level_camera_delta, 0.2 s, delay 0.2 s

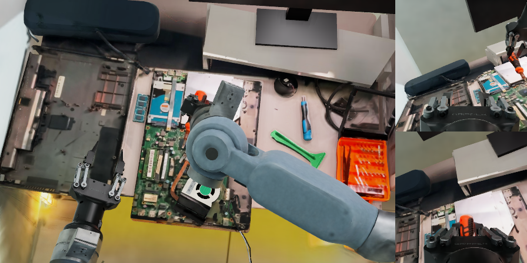R 5 971 407, -9 79 60, 91 31 -26, 25. L -173 938 287, 14 31 94, 91 34 -24, 49. Camera 1063, 0 94 33, 100 0 0

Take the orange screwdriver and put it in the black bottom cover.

R450491510508505508475 L524501525505505507499
